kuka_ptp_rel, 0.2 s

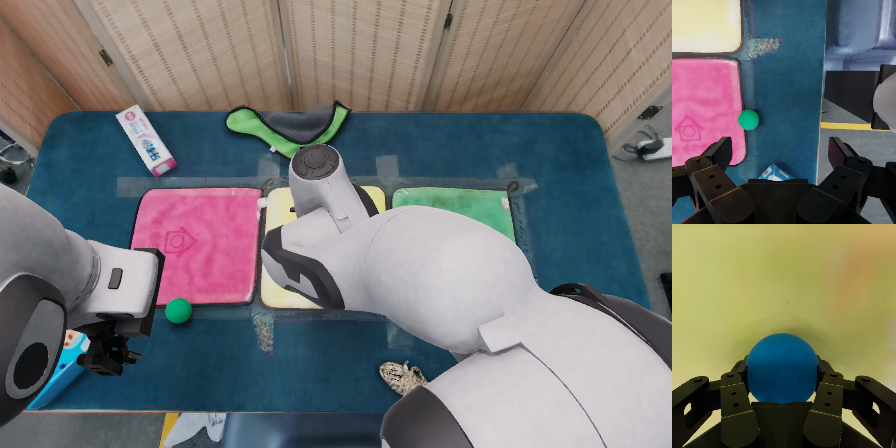R joints 20 32 6 -115 -5 147 72, 542 16 30, 0 0 -100, -100 -4 0, 48. L joints 0 -40 0 -154 0 112 44, 321 252 291, -5 0 -100, -100 -2 5, 85. Camera 226 -26 863, 40 2 -92, 3 -100 -1

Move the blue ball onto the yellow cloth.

R: PTP_REL {A1 -0.02, A2 0.00, A3 0.02, A4 0.02, A5 0.02, A6 -0.06, A7 -0.02}
R: GRIP(85.0)
